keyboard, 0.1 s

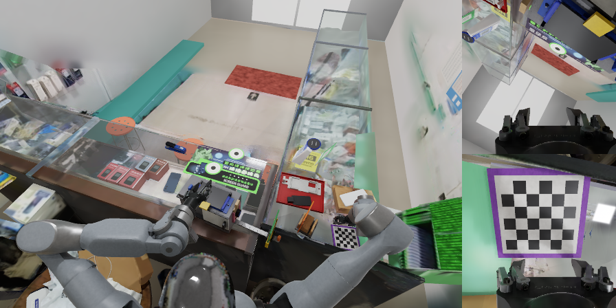R 559 1144 564, 5 96 27, -99 1 14, 70. L -100 807 574, 27 33 91, -88 47 9, 55. Camera 1154, 0 74 67, 100 -1 0

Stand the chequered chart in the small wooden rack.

-
